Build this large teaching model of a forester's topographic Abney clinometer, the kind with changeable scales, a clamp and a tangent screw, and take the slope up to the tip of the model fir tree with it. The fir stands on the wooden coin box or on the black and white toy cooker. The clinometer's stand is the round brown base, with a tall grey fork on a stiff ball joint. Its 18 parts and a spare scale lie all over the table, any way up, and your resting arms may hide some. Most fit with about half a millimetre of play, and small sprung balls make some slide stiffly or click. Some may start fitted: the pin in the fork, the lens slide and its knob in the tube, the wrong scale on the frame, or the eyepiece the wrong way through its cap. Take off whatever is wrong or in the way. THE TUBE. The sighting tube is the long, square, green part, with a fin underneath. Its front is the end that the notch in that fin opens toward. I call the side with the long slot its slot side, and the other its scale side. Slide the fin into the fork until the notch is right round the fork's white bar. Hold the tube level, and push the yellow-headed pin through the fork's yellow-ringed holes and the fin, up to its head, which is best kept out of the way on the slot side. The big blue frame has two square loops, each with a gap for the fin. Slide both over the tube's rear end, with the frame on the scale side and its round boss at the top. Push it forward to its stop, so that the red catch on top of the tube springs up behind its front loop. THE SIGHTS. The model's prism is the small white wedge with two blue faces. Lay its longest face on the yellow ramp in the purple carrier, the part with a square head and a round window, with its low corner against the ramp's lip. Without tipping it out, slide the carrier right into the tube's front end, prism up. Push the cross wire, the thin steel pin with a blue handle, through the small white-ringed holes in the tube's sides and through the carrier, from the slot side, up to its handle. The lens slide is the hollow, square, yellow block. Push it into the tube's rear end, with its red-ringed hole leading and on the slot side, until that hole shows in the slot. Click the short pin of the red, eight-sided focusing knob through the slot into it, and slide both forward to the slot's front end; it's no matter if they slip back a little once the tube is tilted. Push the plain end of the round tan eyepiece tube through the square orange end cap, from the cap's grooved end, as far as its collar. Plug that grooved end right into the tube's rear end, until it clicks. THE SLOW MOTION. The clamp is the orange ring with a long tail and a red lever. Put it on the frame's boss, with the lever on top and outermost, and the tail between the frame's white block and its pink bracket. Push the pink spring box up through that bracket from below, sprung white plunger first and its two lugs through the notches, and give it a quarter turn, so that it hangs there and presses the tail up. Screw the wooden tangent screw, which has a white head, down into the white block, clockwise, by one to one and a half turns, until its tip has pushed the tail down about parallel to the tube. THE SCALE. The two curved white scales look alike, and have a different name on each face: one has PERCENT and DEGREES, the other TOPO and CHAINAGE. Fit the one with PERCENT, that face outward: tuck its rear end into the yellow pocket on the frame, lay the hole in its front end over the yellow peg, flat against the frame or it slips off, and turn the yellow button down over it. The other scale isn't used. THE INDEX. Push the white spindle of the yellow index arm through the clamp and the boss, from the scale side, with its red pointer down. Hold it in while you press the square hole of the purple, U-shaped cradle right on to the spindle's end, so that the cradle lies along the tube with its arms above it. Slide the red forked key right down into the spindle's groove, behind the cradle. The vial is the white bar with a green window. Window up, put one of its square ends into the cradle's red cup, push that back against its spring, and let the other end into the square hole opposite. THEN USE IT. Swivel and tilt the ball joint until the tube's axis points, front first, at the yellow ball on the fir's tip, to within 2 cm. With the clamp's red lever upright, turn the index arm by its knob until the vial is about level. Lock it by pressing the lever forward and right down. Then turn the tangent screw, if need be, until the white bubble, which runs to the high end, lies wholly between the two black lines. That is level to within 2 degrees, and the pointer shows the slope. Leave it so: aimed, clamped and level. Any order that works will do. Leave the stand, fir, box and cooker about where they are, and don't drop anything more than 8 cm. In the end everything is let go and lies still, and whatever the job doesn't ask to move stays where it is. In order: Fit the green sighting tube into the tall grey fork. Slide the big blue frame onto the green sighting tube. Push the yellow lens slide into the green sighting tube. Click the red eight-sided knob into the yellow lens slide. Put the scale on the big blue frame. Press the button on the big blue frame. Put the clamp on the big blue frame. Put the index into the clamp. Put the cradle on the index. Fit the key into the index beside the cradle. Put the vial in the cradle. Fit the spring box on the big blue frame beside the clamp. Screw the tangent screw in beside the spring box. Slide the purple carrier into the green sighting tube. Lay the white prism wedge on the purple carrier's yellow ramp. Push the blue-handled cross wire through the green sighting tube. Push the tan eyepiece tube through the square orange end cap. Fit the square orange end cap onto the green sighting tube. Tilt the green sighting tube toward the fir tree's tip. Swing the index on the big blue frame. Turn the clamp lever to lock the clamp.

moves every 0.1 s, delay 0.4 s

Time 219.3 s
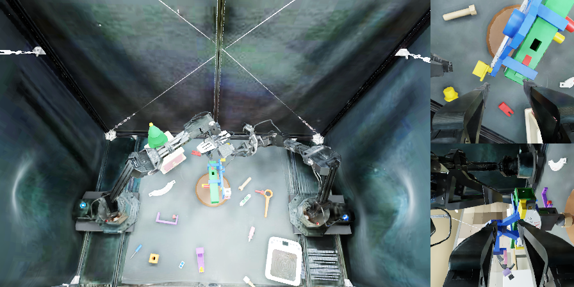C564 R523763365406499467499600499023 L506760360514594469419493442040

R498505497
R499503498
R500502499
hold
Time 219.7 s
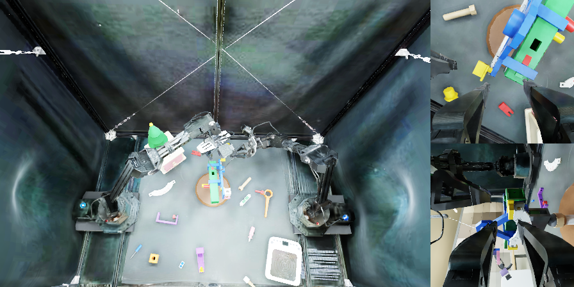C564 R523766365406499466499600499023 L506760360514594469419493442040

hold
hold
hold
R493501497500500501500
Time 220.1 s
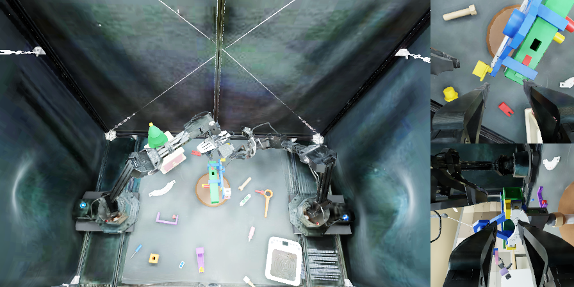C564 R523767365406499466499600498023 L506760360514594469419493442040

R488501495499500501500
R487501495498500501500
R488500496
R490500499
R491499499
R491498500
R491497500
